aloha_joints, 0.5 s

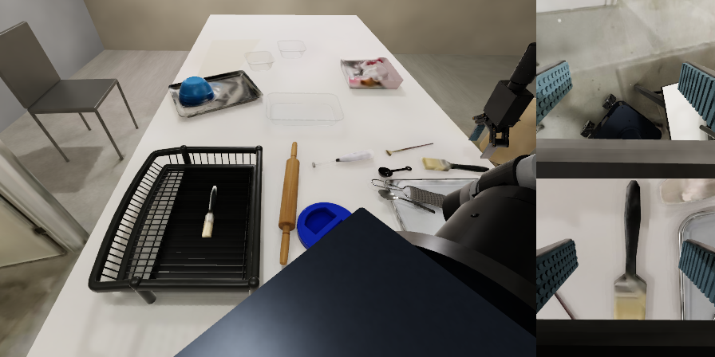R joints 22 -14 -44 65 100 74, 166 -963 85, -8 -6 -99, -68 74 1, 82. L joints -56 1 -107 78 -126 119, 357 496 339, 33 2 -94, 61 -77 20, 84. Torso joints 135. Base. Head -39 46. Camera 95 -37 606, 54 -44 -72, -63 -78 0
[-0.984, 0.010, -1.876, 1.360, -2.191, 2.071, 1.00, 0.390, -0.247, -0.763, 1.127, 1.741, 1.292, 0.97, 0.135, 0.000, 0.000, 0.000, -0.679, 0.803]

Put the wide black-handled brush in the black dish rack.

[-0.984, 0.010, -1.876, 1.360, -2.191, 2.071, 1.00, 0.390, -0.268, -0.769, 1.123, 1.739, 1.293, 1.00, 0.135, 0.000, 0.000, 0.001, -0.677, 0.803]
